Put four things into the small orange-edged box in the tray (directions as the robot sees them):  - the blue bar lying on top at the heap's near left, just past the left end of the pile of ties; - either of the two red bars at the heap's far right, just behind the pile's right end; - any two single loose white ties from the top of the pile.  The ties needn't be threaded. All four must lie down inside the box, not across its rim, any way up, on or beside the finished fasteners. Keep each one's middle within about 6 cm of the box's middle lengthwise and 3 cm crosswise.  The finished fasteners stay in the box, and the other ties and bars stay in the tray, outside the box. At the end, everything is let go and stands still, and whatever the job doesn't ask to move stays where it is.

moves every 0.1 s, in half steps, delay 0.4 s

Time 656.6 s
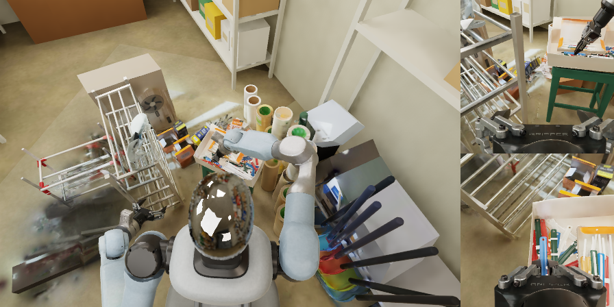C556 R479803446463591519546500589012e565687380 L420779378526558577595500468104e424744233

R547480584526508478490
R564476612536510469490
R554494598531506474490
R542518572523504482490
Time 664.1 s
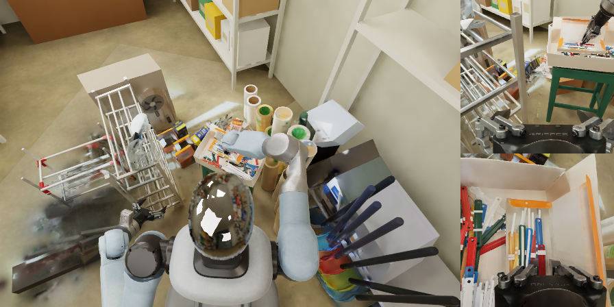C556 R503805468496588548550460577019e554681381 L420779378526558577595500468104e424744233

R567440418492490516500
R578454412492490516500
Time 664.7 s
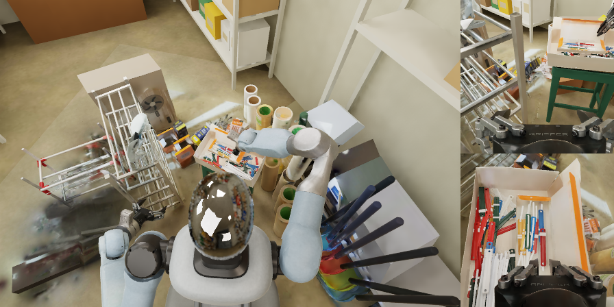C556 R512791454481588544550470581019e576666373 L420779378526558577595500468104e424744233

hold
hold
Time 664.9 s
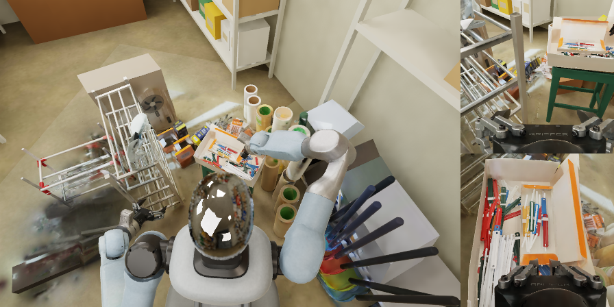C556 R519788448477588542550474583019e585663369 L420779378526558577595500468104e424744233

hold
hold
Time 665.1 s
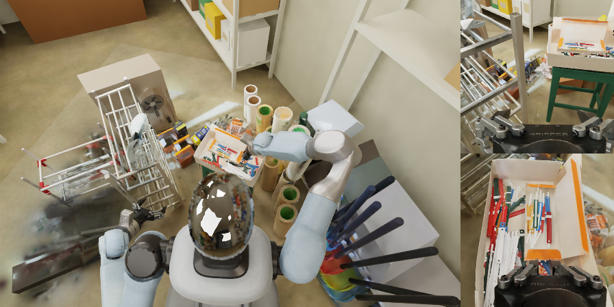C556 R520787446476588541549475583019e587662367 L420779378526558577595500468104e424744233

hold
hold
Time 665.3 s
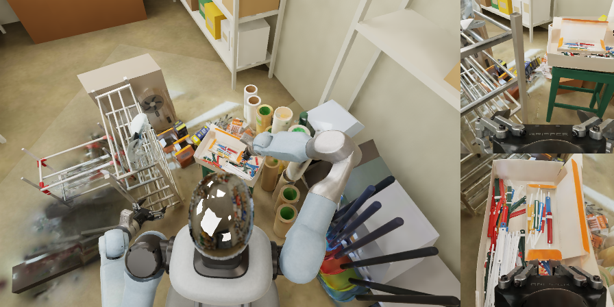C556 R520787446476588541549475583019e587662367 L420779378526558577595500468104e424744233

hold
hold
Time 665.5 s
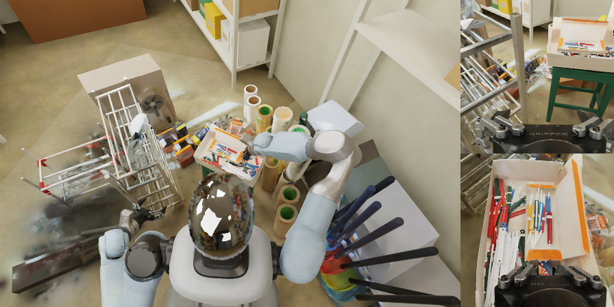C556 R520787446476588541549475583019e587662367 L420779378526558577595500468104e424744233

hold
hold
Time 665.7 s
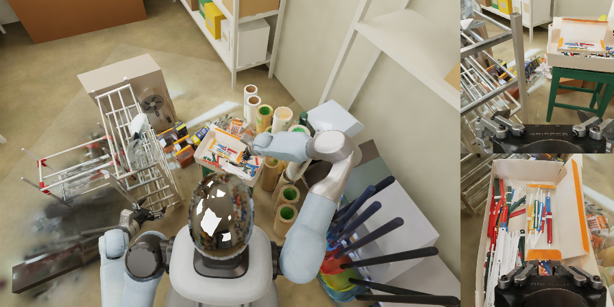C556 R520788446476588541549475583019e587662367 L420779378526558577595500468104e424744233

hold
hold
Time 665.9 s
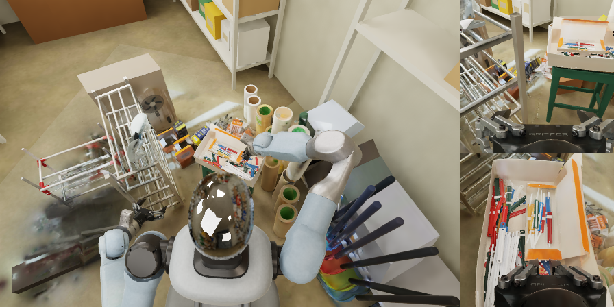C556 R520788446476588541549475583019e587662367 L420779378526558577595500468104e424744233

hold
hold
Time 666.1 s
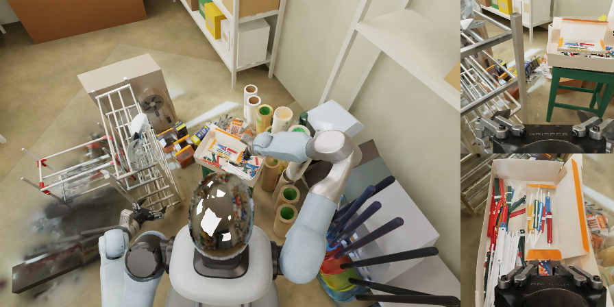C556 R520788446476588541549475583019e587662367 L420779378526558577595500468104e424744233

done
